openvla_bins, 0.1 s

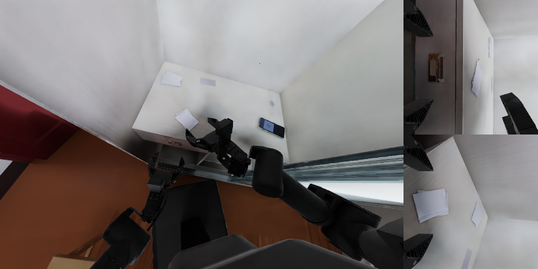R -22 -54 505, -57 -57 59, 82 -46 34, 107. L -150 86 557, 12 -77 62, 97 22 8, 106. Camera 531, 17 -38 -91

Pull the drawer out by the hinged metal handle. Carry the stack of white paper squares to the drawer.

128 128 128 128 128 128 255 128 128 128 128 128 128 251
